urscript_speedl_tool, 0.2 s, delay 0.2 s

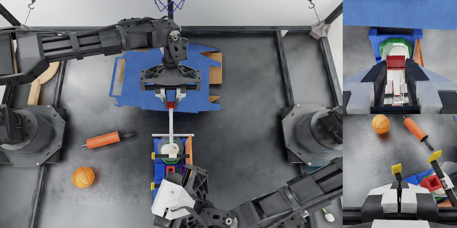R -23 540 -34, -60 76 24, 34 -3 94, 0. L -6 543 192, 0 90 -43, 100 1 1, 20. Camera 688, -1 96 29, 100 1 0

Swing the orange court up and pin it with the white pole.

speedl(in_tool([-0.001, 0.002, -0.003, 0.01, 0.01, 0.01]), a=5) # right
rq_move(255) # right
speedl(in_tool([-0.001, 0.002, 0.004, 0.00, 0.00, 0.00]), a=5) # left
rq_move(229) # left
